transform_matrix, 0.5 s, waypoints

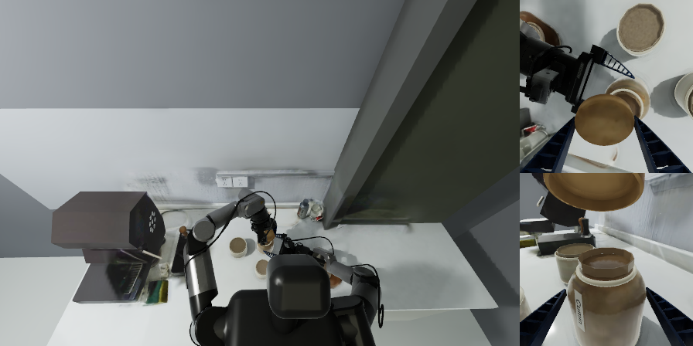R 412 2 64, 37 92 -10, 93 -37 0, 100. L 410 9 185, -18 -30 -94, -3 95 -30, 68. Camera -71 74 1200, 67 -2 -74, -2 -100 1
right matrix: 0.032 0.929 0.369 0.412 0.094 -0.370 0.924 0.002 0.995 0.005 -0.099 0.064; gripper: 0.100
left matrix: -0.984 -0.030 -0.178 0.410 0.025 0.954 -0.300 0.009 0.179 -0.300 -0.937 0.185; gripper: 0.068

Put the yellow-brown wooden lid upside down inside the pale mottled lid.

right matrix: 0.063 0.930 0.363 0.386 0.017 -0.364 0.931 -0.057 0.998 -0.052 -0.039 0.123; gripper: 0.101
left matrix: -0.916 -0.212 -0.341 0.393 0.227 0.426 -0.876 0.003 0.331 -0.880 -0.342 0.259; gripper: 0.057
